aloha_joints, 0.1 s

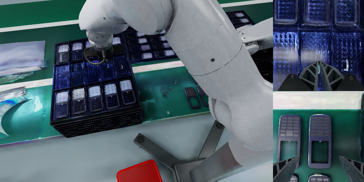R joints 4 -63 -32 -105 157 2 -58, 394 -44 58, 25 0 -97, 0 -100 0, 65. L joints 124 55 -68 -88 -134 29 -21, 416 476 188, 26 1 -97, 4 -100 0, 2. Camera -125 440 762, 55 -9 -83, -17 -99 -1
[2.166, 0.954, -1.187, -1.527, -2.345, 0.504, -0.359, 0.03, 0.064, -1.106, -0.550, -1.833, 2.740, 0.035, -1.015, 0.78]

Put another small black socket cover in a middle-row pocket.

[2.205, 0.933, -1.194, -1.509, -2.344, 0.481, -0.351, 0.00, 0.064, -1.106, -0.550, -1.833, 2.740, 0.035, -1.015, 0.80]
